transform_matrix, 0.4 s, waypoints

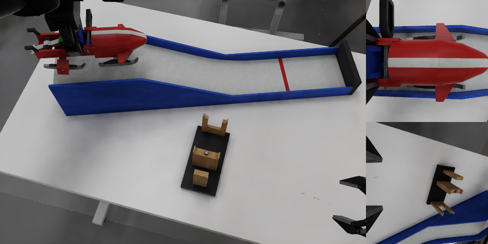R 415 -222 170, 26 65 -72, 90 10 41, 60. L 559 398 213, -1 0 -100, -91 -41 1, 50. Camera 151 7 853, 42 15 -90, 33 -94 0
right matrix: -0.341 0.905 0.256 0.415 0.754 0.101 0.649 -0.222 0.561 0.414 -0.717 0.170; gripper: 0.060
left matrix: 0.412 -0.911 -0.008 0.559 -0.911 -0.412 0.001 0.398 -0.004 0.007 -1.000 0.213; gripper: 0.050

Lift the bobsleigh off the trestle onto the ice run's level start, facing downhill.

right matrix: -0.340 0.904 0.257 0.415 0.755 0.100 0.648 -0.222 0.561 0.415 -0.717 0.170
left matrix: 0.414 -0.910 -0.007 0.559 -0.910 -0.414 -0.008 0.396 0.004 0.010 -1.000 0.197; gripper: 0.009
